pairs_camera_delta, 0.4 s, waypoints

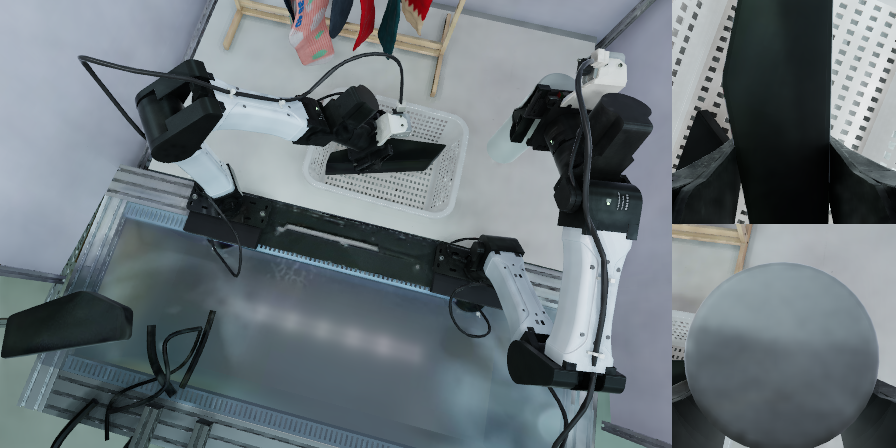R 362 -197 650, 9 -78 62, 99 10 -1, 69. L 96 -167 876, 71 11 69, 11 96 -27, 56. Camera 874, 1 -26 -96

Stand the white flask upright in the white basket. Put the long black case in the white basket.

R: grip=-41 | L: position x=+1 y=+3 z=+28 rotation rx=+1.3 ry=+1.3 rz=-1.8 grip=-40
